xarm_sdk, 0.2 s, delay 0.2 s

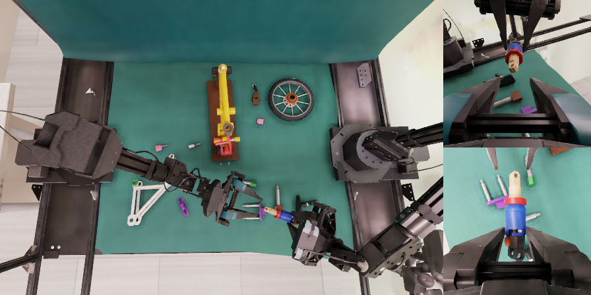R -206 -185 135, 36 41 -84, 91 -34 23, 27. L -171 -85 123, -33 -94 -3, -93 33 -17, 40. Camera -150 25 793, 22 -2 -97, 0 -100 2
right.set_servo_cartesian([-206.1, -185.3, 135.1, 164.9, -29.5, 77.4])
right.set_gripper_position(377)
left.set_servo_cartesian([-170.6, -85.4, 123.3, -99.5, -80.3, 170.1])
left.set_gripper_position(550)

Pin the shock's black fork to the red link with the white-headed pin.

right.set_gripper_position(0)
left.set_servo_cartesian([-168.2, -81.2, 128.4, -97.5, -79.9, 168.2])
left.set_gripper_position(558)
